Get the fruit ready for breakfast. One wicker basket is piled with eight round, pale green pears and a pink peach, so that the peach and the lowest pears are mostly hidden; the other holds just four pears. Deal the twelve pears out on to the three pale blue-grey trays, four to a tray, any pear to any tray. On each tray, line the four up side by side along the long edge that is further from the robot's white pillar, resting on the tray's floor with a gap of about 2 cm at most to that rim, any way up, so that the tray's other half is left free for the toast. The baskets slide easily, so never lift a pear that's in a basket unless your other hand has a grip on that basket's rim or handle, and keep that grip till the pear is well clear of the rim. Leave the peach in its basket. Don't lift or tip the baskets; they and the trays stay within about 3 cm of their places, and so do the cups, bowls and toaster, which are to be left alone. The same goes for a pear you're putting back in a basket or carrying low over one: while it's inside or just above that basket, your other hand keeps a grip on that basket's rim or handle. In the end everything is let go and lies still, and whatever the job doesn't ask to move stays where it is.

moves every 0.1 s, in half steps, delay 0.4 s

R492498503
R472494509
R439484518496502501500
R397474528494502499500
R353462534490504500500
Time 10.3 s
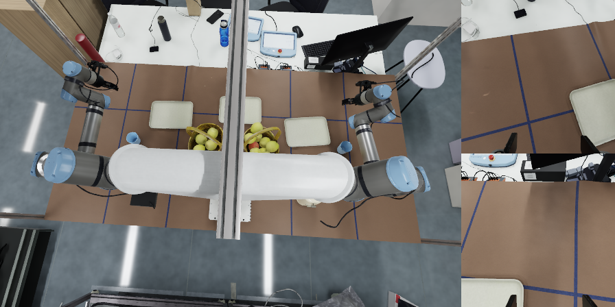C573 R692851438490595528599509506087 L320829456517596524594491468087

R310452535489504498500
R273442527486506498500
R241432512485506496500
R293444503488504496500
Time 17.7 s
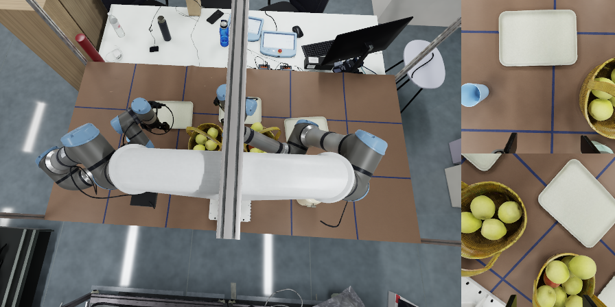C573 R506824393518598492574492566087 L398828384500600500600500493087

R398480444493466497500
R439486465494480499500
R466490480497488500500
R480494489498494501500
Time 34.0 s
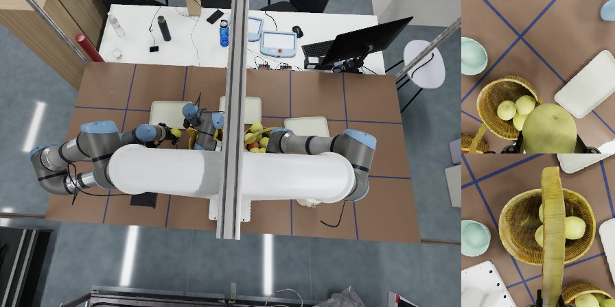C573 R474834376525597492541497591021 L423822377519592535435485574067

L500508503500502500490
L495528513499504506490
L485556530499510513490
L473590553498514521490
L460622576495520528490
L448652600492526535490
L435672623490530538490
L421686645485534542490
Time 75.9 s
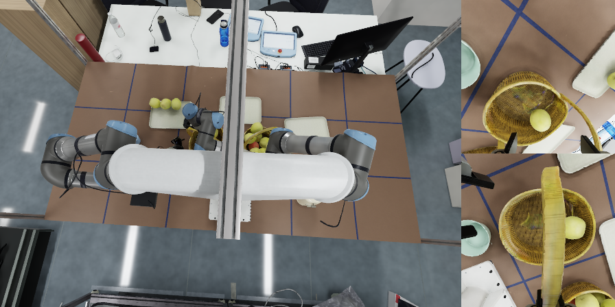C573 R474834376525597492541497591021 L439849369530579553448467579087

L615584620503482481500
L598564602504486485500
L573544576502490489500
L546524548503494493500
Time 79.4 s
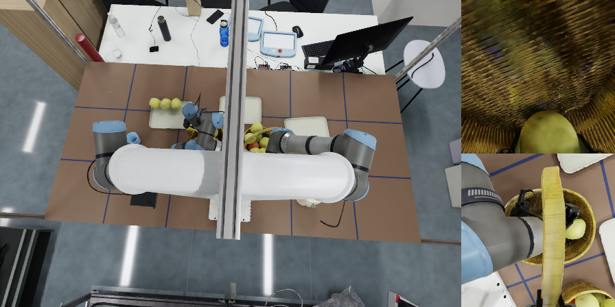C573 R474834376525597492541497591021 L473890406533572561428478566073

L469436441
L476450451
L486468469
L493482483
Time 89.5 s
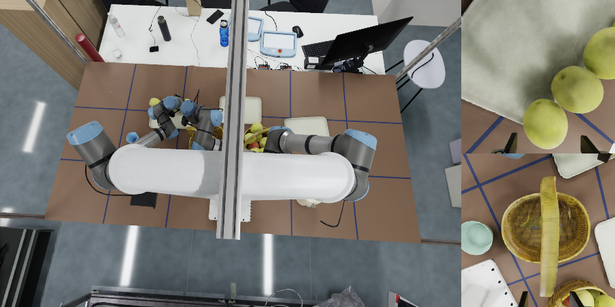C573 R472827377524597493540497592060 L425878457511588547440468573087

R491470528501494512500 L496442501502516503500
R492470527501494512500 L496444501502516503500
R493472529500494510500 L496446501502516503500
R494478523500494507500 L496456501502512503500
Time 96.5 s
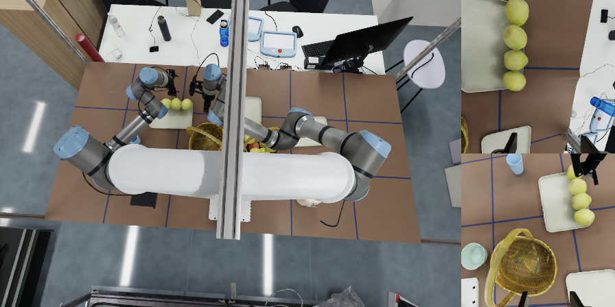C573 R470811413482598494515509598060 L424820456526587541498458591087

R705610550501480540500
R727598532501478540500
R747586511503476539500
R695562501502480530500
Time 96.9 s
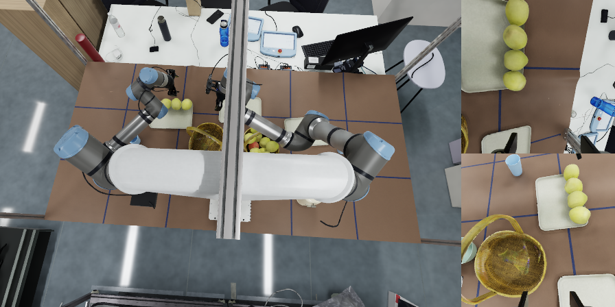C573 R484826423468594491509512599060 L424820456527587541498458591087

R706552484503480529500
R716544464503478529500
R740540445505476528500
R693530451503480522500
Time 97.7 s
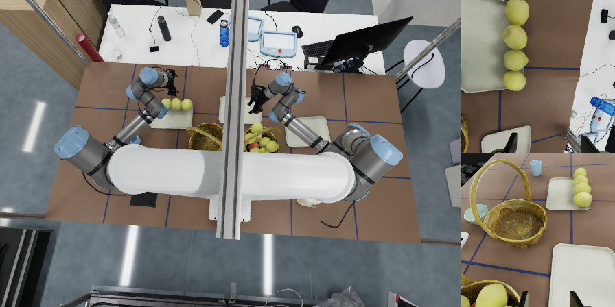C573 R534843425444582485488510599060 L424820456527587541498458591087

R711508387506476520500
R691504386505478518500
R664502396506480515500
R632500410505484511500
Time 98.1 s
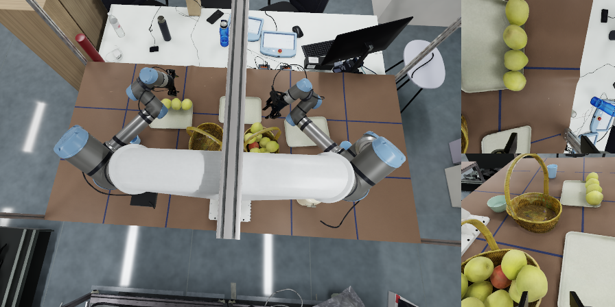C573 R559846417439577482478506597060 L424820456527587541498458591087

R597500433503488508500
R562500457503492505500
R536502475
R520502486
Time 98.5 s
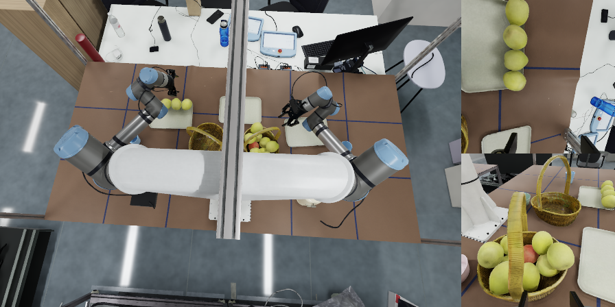C573 R580847405435573478470502595060 L424820456527587541498458591087

R511502492
R507502495
R505502497
R503502498
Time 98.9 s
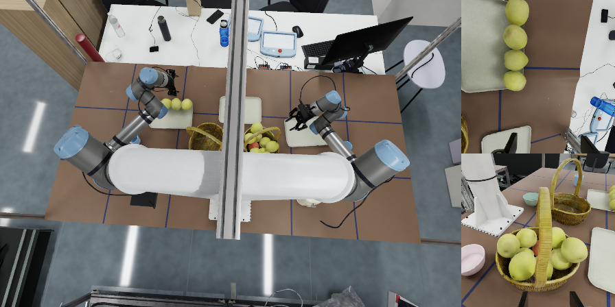C573 R591846398434571476465499594060 L424820456527587541498458591087

hold
hold
hold
hold
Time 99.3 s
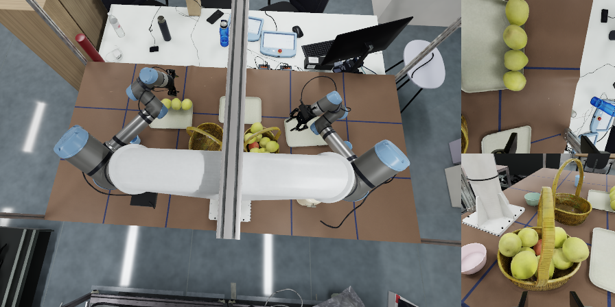C573 R592847397434571476465499593060 L424820456527587541498458591087

hold
R491508497
R483516493
R476524490
R469530487
R468534486
R466536487
R466534487
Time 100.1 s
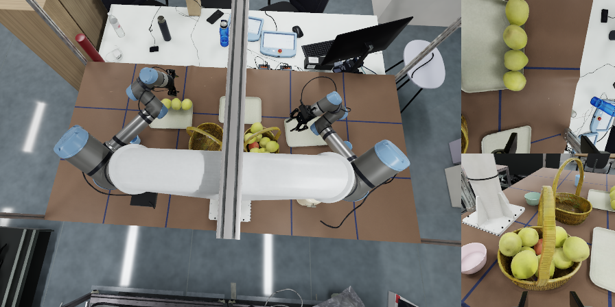C573 R592847397434571476465499594060 L424820456527587541498458591087

R472530488
R473528489
R476526490
R476524490
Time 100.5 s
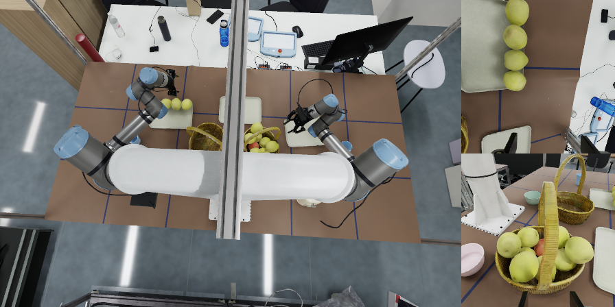C573 R588851395434571476465499594060 L424820456527587541498458591087

R477524492
R477522492
R480520492
R481518494
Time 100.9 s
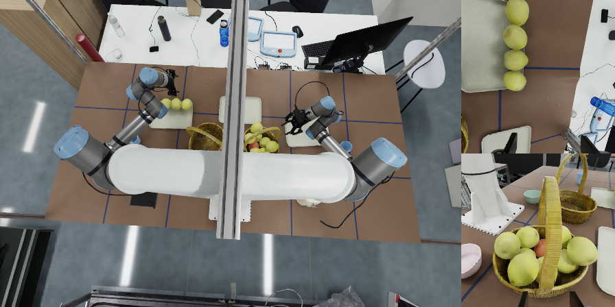C573 R585854394434571476465499594060 L424820456527587541498458591087

R484516494
R485514496
R487514495
R487512495
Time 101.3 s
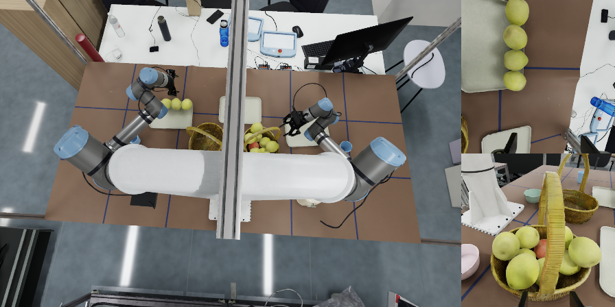C573 R583857393434571476465499594060 L424820456527587541498458591087

R488512496
R489510495
R491510497
R491508497
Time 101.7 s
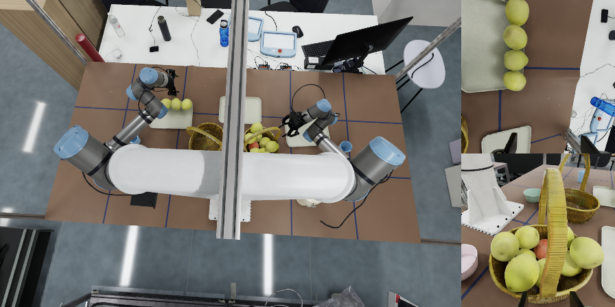C573 R581859392434571476465499594060 L424820456527587541498458591087

R491508497
R491508497
R491508497
R492508499
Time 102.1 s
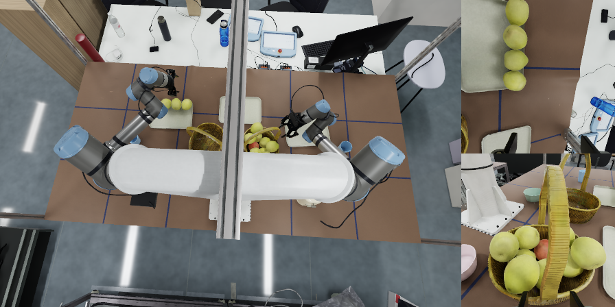C573 R580860391434571476465499594060 L424820456527587541498458591087

R492508499
R492508499
R492506499
R492506496
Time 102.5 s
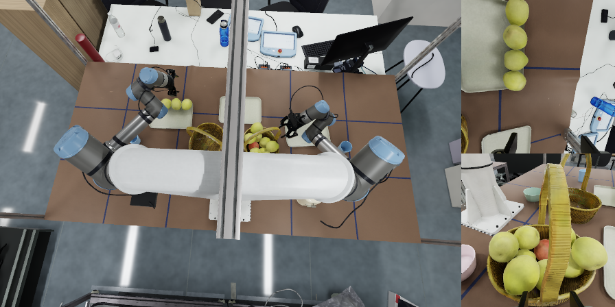C573 R579861391434571476465499594060 L424820456527587541498458591087

R493506497500502500500
R493504497500502500460
R494504499500502500460
R496502498498500501460
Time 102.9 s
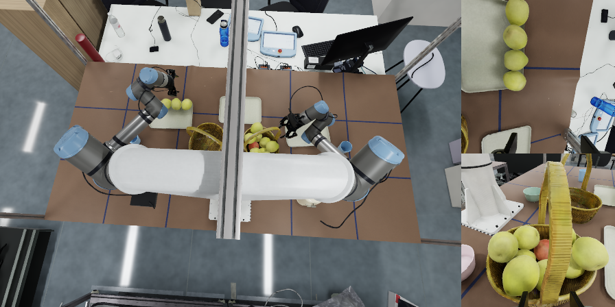C573 R579861391434571476465499594060 L424820456527587541498458591087

hold
R499502498498500501460
R497500500499500498467
R497500500500500500477
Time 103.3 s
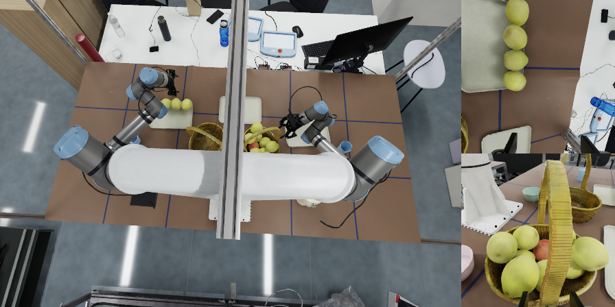C573 R578862391433571476465499594054 L424820456527587541498458591087

R497500500500500500477
R499500498500500500477
hold
hold
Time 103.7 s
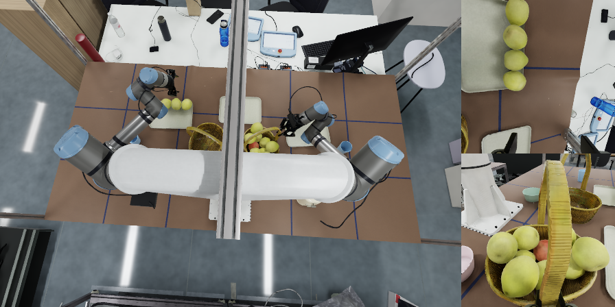C573 R578862391433570476465499594023 L424820456527587541498458591087

hold
L503502500500502500500
L510508500501506502500
L524514503502514506500
L541524503502522510500
L563534503503532515500
L582546502504542519500
L600554501503550522500
L618562498504560527500
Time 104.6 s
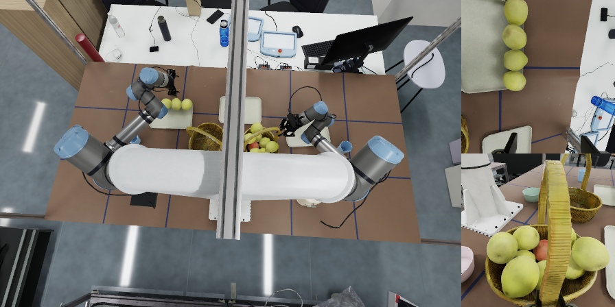C573 R578862391433570476465499594023 L425820456527587541500457590087

L635568494505566528500
L649574486504574531500
L663578479504580531500
L676580470506586533500
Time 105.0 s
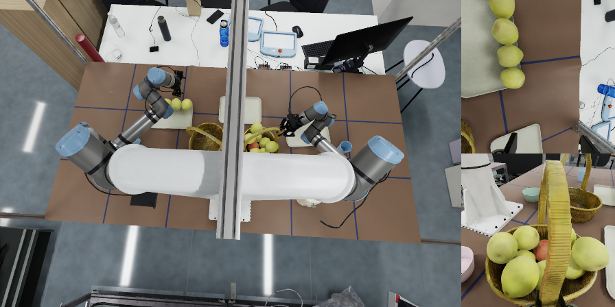C573 R578862391433570476465499594023 L432824457527588539515457589087

L687582460506592533500
L696580449506596533500
L702580437504600531500
L706576425504602531500
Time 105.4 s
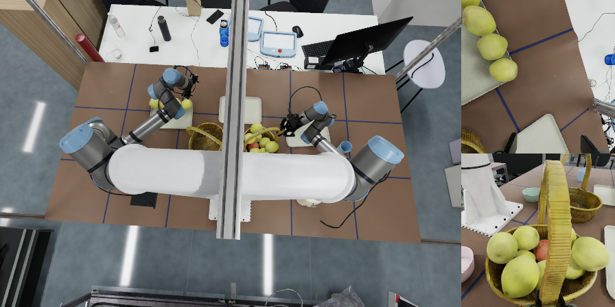C573 R578862391433570476465499594023 L451833456526591532548459578087

L706572415505604528500
L706566403504604527500
L703560396504604524500
L698554389503602522500
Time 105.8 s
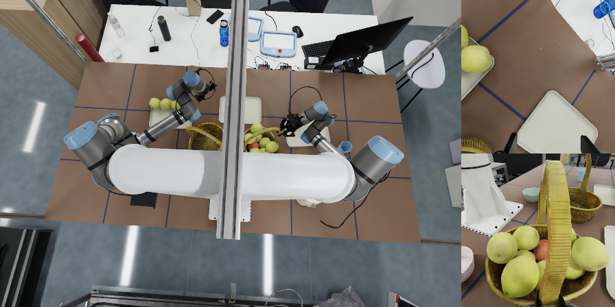C573 R578862391433570476465499594023 L474843450524594524579466551087

L692546384504600519500
L682540380503596518500
L670532380501592516500
L656526381503586515500
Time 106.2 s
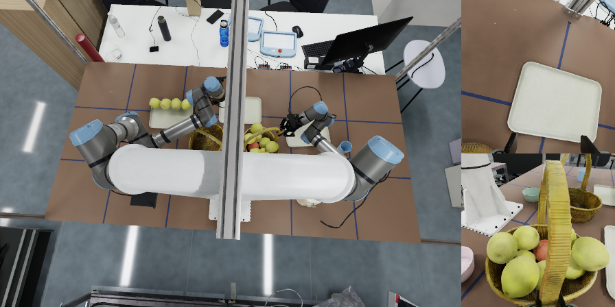C573 R578862391433570476465499594023 L495850441522596517595475517087

L643520386502580513500
L627514395502572510500
L611510403501564509500
L591506417500554507500
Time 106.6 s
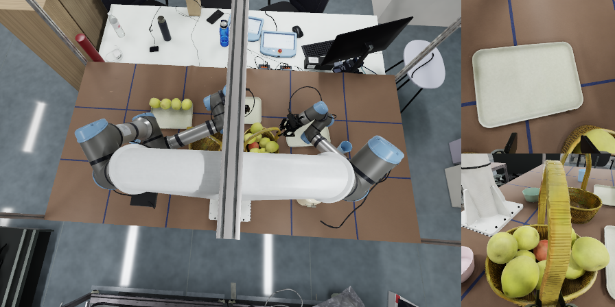C573 R578862391433570476465499594023 L520856426519598508595484472087

L572504433499542506500
L553502451500530503500
L535502466500520503500
L521502481500512500500
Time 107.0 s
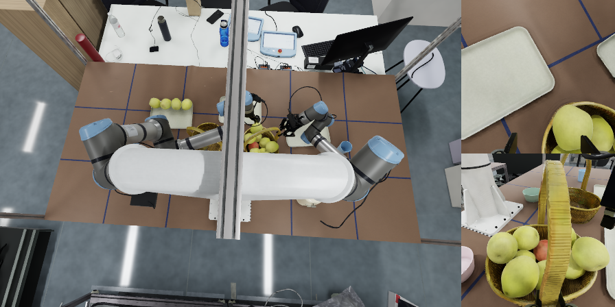C573 R578862391433570476465499594023 L536858413516599504582488444087

L511502488
L507500493
L507500495
L505500497
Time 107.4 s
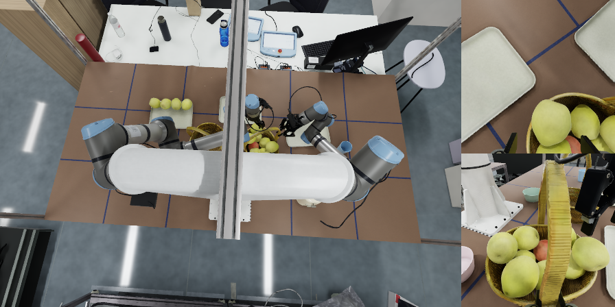C573 R578862391433570476465499594023 L543859407515599501574490433087

L503500498
hold
hold
hold
